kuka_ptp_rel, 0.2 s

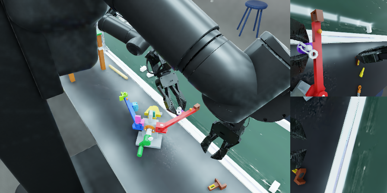R joints -28 -61 50 -88 -82 75 -7, 253 -371 76, -19 14 -97, 24 -95 -19, 21. L joints -34 20 -77 -86 12 25 -29, 297 -162 81, -3 -72 -69, -100 7 -3, 25. Camera -169 -601 717, 42 62 -66, 83 -56 0

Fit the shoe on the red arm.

R: PTP_REL {A1 -0.93, A2 1.22, A3 -1.46, A4 10.97, A5 -3.53, A6 1.58, A7 -2.95}
R: GRIP(20.7)
L: PTP_REL {A1 -0.01, A2 -0.08, A3 0.01, A4 0.06, A5 0.00, A6 0.03, A7 -0.02}
L: GRIP(0.0)
